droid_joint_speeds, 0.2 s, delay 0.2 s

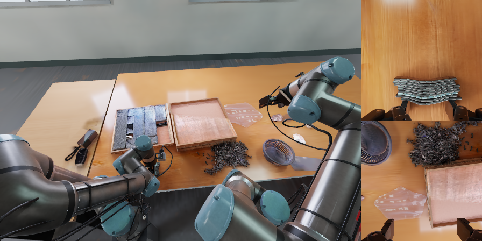R joints 46 -126 111 -94 -70 -41, 375 -365 412, 46 4 -89, 0 100 4, 87. L joints 44 -100 154 -144 -90 -136, 274 221 10, 0 0 -100, -100 -1 0, 55. Camera -118 69 925, 64 -3 -76, -6 -100 -1

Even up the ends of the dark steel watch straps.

[0.00, 0.00, 0.00, 0.00, 0.00, 0.00, 0.00, -0.02, 0.01, -0.01, 0.00, 0.00, -0.02, 0.38]
